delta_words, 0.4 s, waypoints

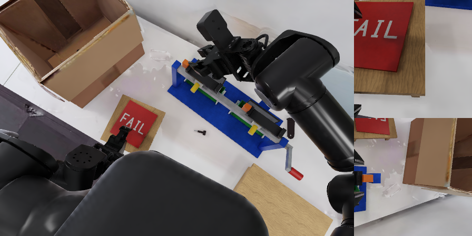R 60 610 296, -51 77 39, 61 0 79, 39. L -194 871 90, 19 89 43, -35 46 -81, 107. Camera 966, 0 98 20, 100 0 0

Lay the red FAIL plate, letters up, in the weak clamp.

R up 1 away 1 tipaway 0 open 1 L right 1 down 15 away 5 tipaway 0 open 1
